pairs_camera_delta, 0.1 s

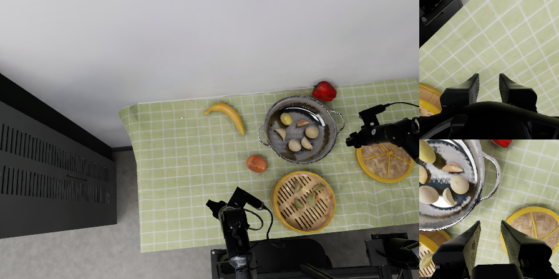R 522 -3 980, -6 11 99, 94 -33 9, 38. L 54 241 896, -2 18 98, -85 -52 8, 29. Camera 1058, 0 -26 -97

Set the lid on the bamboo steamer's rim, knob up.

R: position x=+107 y=+15 z=+0 rotation rx=-0.5 ry=+3.9 rz=+14.4 grip=+1 | L: position x=+0 y=+0 z=+0 grip=+1
